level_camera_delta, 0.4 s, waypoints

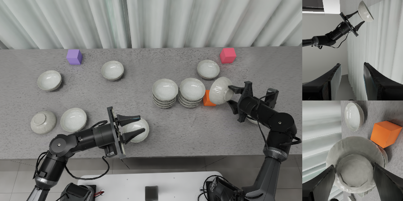R 315 639 341, -29 58 76, 9 81 -58, 57. L -33 532 181, 95 6 32, -32 -2 95, 33. Camera 850, 0 90 44, 100 0 0

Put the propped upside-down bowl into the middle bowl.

R375432479525467525459 L503488492494505491499
